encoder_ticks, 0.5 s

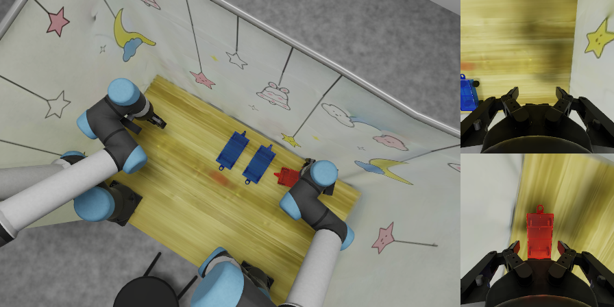R joints -192 -83 127 -134 -90 63, 455 -269 90, 0 -1 -100, -97 -25 0, 85. L joints -199 -106 135 -118 -90 163, 352 332 162, 0 0 -100, 4 100 0, 84. Camera 263 -78 1202, 12 9 -99, 51 -86 -1
-134,1107,3487,526,1023,2770,85,-217,838,3579,703,1024,3906,84

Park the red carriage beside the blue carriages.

-132,1122,3499,502,1022,2771,85,-217,838,3579,703,1024,3906,85
